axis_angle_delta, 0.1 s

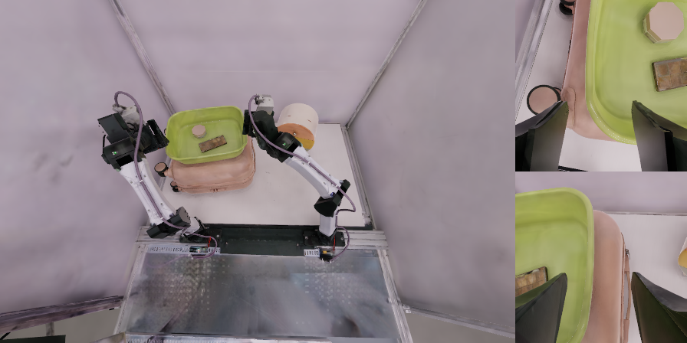R 384 51 396, 93 25 -26, 21 -96 -20, 56. L 284 416 396, 81 11 -57, 27 -94 20, 55. Camera -165 19 969, 49 1 -87, 2 -100 0

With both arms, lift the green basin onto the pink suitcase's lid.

right position: 0.1 -0.4 0.0; rotation: 0.18 -0.06 -0.98 1.5; gripper: 5.6
left position: 0.1 -1.0 0.4; rotation: -0.22 -0.23 -0.95 4.2; gripper: 5.6
